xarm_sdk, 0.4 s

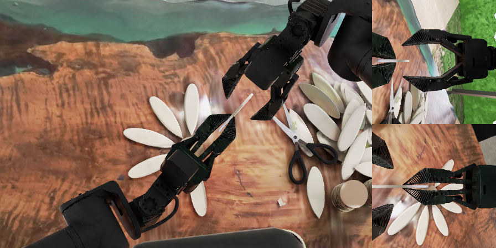R 363 -106 89, -41 41 -82, 71 71 0, 59. L 338 -81 88, 66 -66 -34, -71 -70 -1, 4. Camera 160 14 1187, 16 -1 -99, -7 -100 0
right.set_servo_cartesian([362.7, -106.1, 89.3, 179.8, -35.2, 135.1])
right.set_gripper_position(532)
left.set_servo_cartesian([338.5, -81.0, 88.4, -177.9, -69.9, -47.2])
left.set_gripper_position(38)

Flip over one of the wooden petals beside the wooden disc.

right.set_servo_cartesian([361.8, -105.4, 86.8, 180.1, -35.1, 135.0])
right.set_gripper_position(540)
left.set_servo_cartesian([340.2, -81.3, 91.5, -114.0, -32.7, -121.7])
left.set_gripper_position(0)
